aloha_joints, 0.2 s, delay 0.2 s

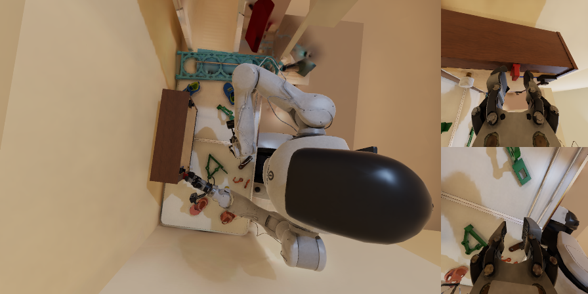R joints 1 -59 -33 -123 149 9 -86, 237 -175 136, 11 -34 -93, -93 -37 3, 33. L joints 86 -85 -72 -81 -17 -22 -11, 495 96 200, 92 -38 10, -2 22 98, 32. Camera 323 -55 1189, 1 -4 -100, -99 -12 0
[1.509, -1.485, -1.261, -1.406, -0.295, -0.378, -0.192, 0.27, 0.023, -1.030, -0.579, -2.154, 2.603, 0.163, -1.500, 0.28]

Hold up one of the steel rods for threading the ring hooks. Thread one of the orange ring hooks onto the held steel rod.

[1.511, -1.485, -1.261, -1.406, -0.295, -0.377, -0.192, 0.28, 0.034, -1.016, -0.722, -2.214, 2.569, -0.057, -1.458, 0.28]
